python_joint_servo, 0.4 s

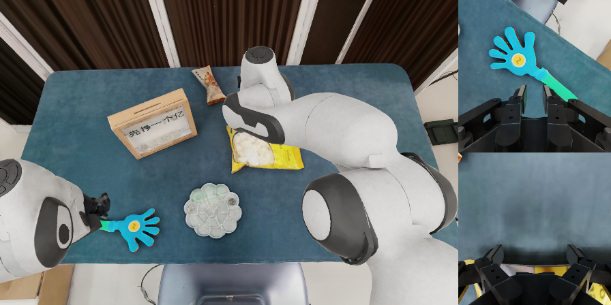R joints -1 54 17 -82 -18 132 -27, 699 -87 17, -1 0 -100, 8 -100 0, 85. L joints 17 -20 -5 -163 -3 144 118, 350 329 167, 1 0 -100, -52 85 0, 22. Camera 210 -23 892, 39 2 -92, -1 -100 -2
right.servo_j([-0.011, 0.938, 0.297, -1.432, -0.319, 2.312, -0.469])
right.gripper.move(0.085)
left.servo_j([0.292, -0.342, -0.080, -2.842, -0.045, 2.510, 2.065])
left.gripper.move(0.022)

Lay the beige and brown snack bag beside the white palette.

right.servo_j([-0.013, 0.947, 0.300, -1.417, -0.321, 2.304, -0.474])
